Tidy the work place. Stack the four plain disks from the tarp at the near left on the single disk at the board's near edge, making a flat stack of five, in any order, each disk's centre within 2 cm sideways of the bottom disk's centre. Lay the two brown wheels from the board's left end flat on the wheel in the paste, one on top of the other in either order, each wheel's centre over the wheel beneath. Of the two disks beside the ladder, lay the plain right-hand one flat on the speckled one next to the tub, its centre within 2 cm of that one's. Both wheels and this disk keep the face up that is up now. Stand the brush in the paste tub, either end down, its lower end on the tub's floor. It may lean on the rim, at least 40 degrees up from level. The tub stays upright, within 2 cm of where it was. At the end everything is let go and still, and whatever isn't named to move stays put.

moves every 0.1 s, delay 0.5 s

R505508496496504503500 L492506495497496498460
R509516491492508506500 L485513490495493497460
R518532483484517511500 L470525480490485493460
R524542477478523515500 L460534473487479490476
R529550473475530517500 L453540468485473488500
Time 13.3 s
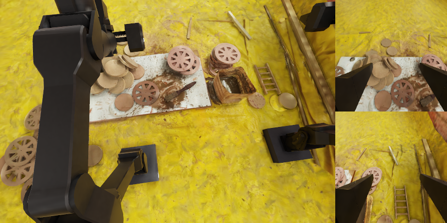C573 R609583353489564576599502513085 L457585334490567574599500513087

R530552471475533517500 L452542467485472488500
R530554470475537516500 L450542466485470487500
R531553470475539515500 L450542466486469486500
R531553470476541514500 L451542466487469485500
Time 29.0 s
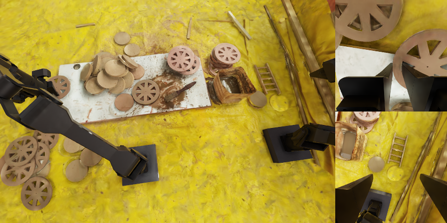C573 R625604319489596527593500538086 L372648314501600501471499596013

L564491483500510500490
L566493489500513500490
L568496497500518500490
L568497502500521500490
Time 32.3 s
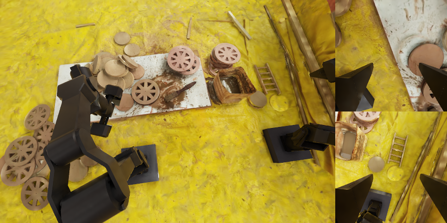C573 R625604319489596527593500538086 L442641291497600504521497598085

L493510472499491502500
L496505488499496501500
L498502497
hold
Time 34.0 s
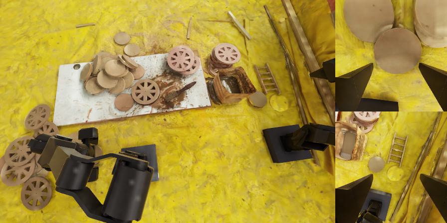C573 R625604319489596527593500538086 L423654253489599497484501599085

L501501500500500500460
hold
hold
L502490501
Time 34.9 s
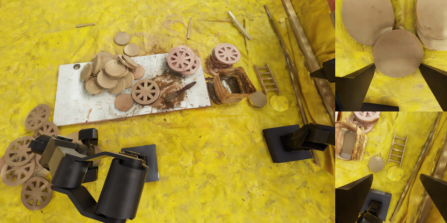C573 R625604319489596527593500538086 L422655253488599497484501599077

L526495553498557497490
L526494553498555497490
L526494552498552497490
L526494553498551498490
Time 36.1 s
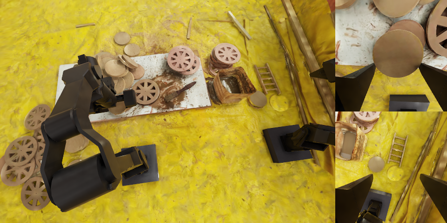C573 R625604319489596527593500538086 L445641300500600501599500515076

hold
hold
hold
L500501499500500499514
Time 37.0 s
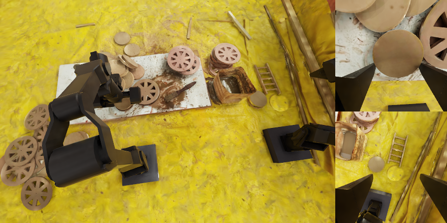C573 R625604319489596527593500538086 L448646305500600502599500513076

L462493464502465499500
L455498459503456499500
L453501453503451499500
L455501452504451499500
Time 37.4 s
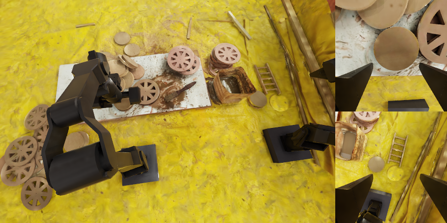C573 R625604319489596527593500538086 L448643304500600502599500513086

L463503447504451499500
L468505443504451500500
L477509440504451500500
L483511439504451501500
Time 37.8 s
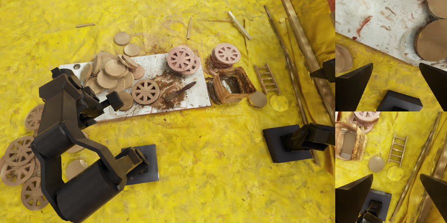C573 R625604319489596527593500538086 L434640290499600503585499553086

L489514444504456500500
L491516450503462501500
L493513465502473501500
L495510477502482501500
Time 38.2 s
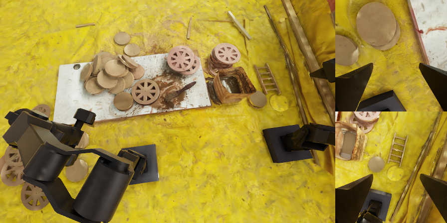C573 R625604319489596527593500538086 L417642266496600507523494597086

L497505491501492500500
L499502497
hold
hold
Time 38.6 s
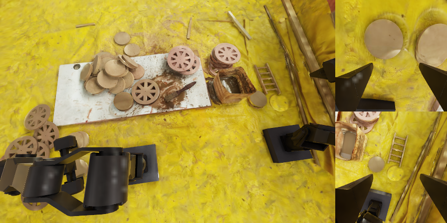C573 R625604319489596527593500538086 L412647245491599507465490593086

hold
hold
L498506496498515501500
L496513493496530501500
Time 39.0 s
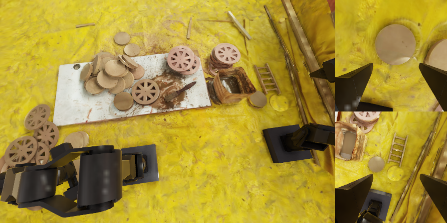C573 R625604319489596527593500538086 L411649241490599507455489589086

L496516495497523500500
L497515498499507500500
L496510499
L496508499
L498504500500500500460
L499501500500500500460
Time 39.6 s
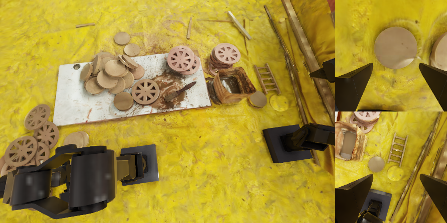C573 R625604319489596527593500538086 L410652239491599507477491597086

L500500500500500500460
L500500500500500500460
L501501500500500499460
hold
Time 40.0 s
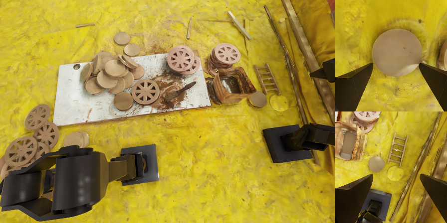C573 R625604319489596527593500538086 L409656239491599506479492597082

hold
hold
hold
L500490500
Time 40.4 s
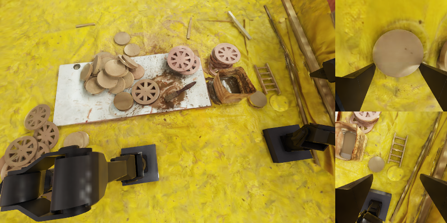C573 R625604319489596527593500538086 L409656239491599506479492597076

L500480500
L500468505500501501490
L502462509
L505469530500512500490
L510479548499522499490
L514487561498530499490
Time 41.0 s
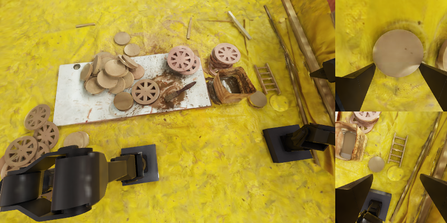C573 R625604319489596527593500538086 L409654239491599506479492597076

L515489564498532499490
L522492564498533499490
L528493561498533499490
L537495556497532499490
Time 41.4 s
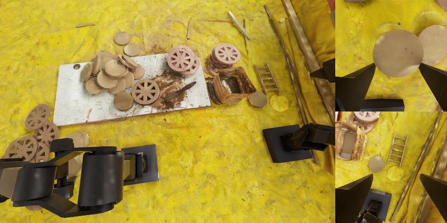C573 R625604319489596527593500538086 L410643244492599506484492598076

L541496553497532500490
L547498548497532500490
L550498545498532501490
L543501538499524501490
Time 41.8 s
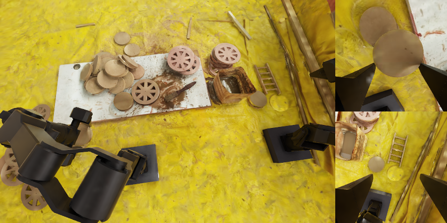C573 R625604319489596527593500538086 L419639272498600506534495594076

L534504532499517500490
L521510523500508500490
L514514518
L506514509
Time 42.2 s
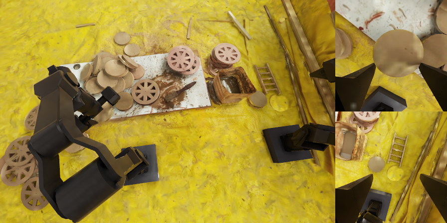C573 R625604319489596527593500538086 L436638293501600502572498569076

L502510503
L500505500
L499501501
hold
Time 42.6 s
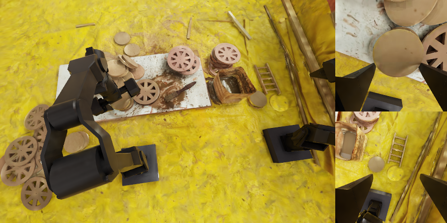C573 R625604319489596527593500538086 L449641304501600501585499553076

hold
hold
L500499501500500500514
L500499501500500500510
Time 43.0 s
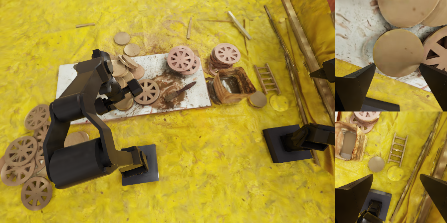C573 R625604319489596527593500538086 L450644305500600501585499553076

L502490496500500500510
L503480492
L488483479500488500500
L471492469499476499500
L454502460499462498500
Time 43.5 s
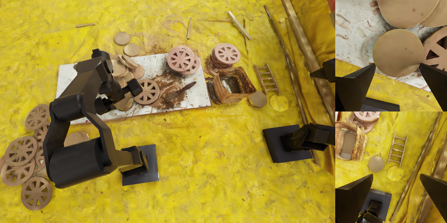C573 R625604319489596527593500538086 L450644306500600501585499553080

L447506456499456498500
L444508453499452499500
L444509454499453499500
L450512458500459498500
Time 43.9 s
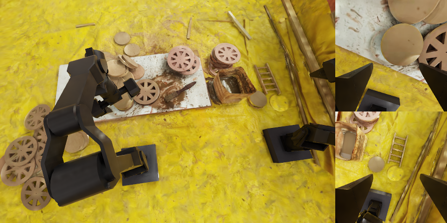C573 R625604319489596527593500538086 L449639302500600501582499557086

L455513463500464498500
L468511475500476499500
L478509483500484500500
L491505493500493500500
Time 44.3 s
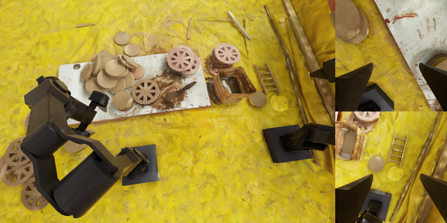C573 R625604319489596527593500538086 L428640285502600500537500593086

L497501498
hold
hold
hold
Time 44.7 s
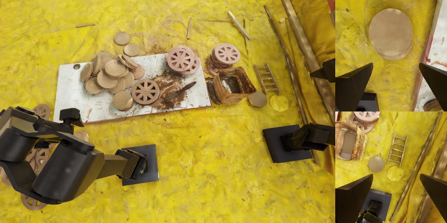C573 R625604319489596527593500538086 L410645270504600500487500599086

L497508502501491499500
L496516503502483498500
L497518503501487498500
L498515501500496499500
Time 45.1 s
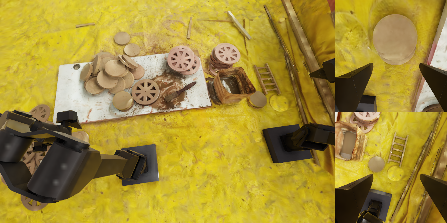C573 R625604319489596527593500538086 L408646268504600500482500598086

L498511500
L498508499
L499505499500500500460
L500502499500500500460
L500501500500500499460
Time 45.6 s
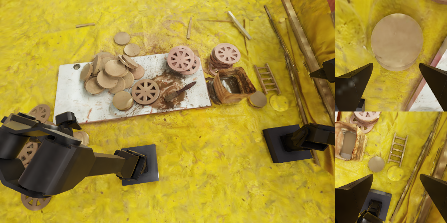C573 R625604319489596527593500538086 L407652269505600502466500594086

L500501500500500499460
L501501500500500500460
hold
hold
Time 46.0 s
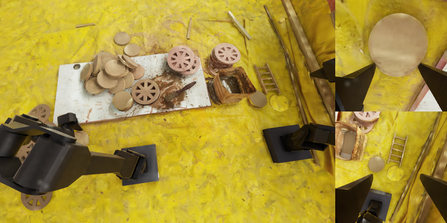C573 R625604319489596527593500538086 L406654269505600502467500594076

hold
hold
L501490500
L501480500
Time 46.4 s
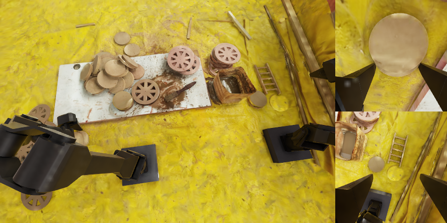C573 R625604319489596527593500538086 L406654269505600502467500594075

L503468504500502500490
L508463506
L521471517500520501490
L533483525501537502490
L540492531501549502490
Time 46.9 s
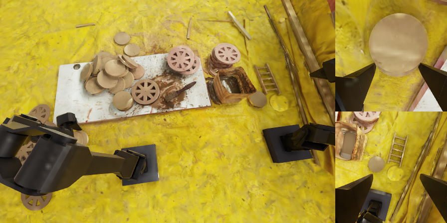C573 R625604319489596527593500538086 L406652269505600502467499594075

L540494531500549502490
L539495531500550502490
L539495531500550502490
L540495531500550502490
